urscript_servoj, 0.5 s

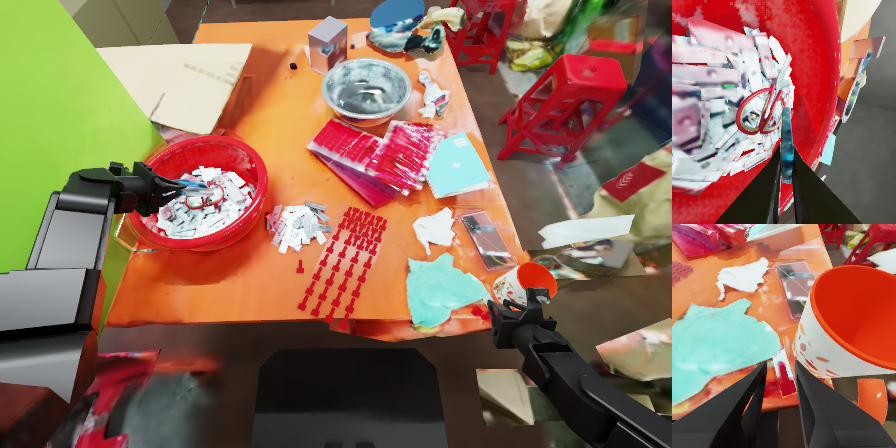R joints 26 42 28 -99 -43 -26 1, 352 -325 36, 77 1 -64, 1 -100 0, 32. L joints 19 -31 3 65 81 23 -60, 609 403 130, 57 -44 -69, 54 -43 72, 9. Torso joints 62. Base. Camera 217 26 642, 49 1 -87, 0 -100 -1
servoj([0.4495, 0.7416, 0.4958, -1.7272, -0.7481, -0.4571, 0.0163]) # right
rq_move(174) # right
servoj([0.3339, -0.5402, 0.0496, 1.1376, 1.4115, 0.4084, -1.0546]) # left
rq_move(232) # left
set_torso([0.062])
set_base([0.000, 0.000, 0.0000])

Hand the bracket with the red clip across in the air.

servoj([0.4333, 0.7284, 0.5021, -1.6817, -0.7492, -0.4408, 0.0034]) # right
rq_move(173) # right
servoj([0.3364, -0.5260, 0.0496, 1.0638, 1.4088, 0.3507, -1.0356]) # left
rq_move(255) # left
set_base([0.000, 0.000, 0.0007])
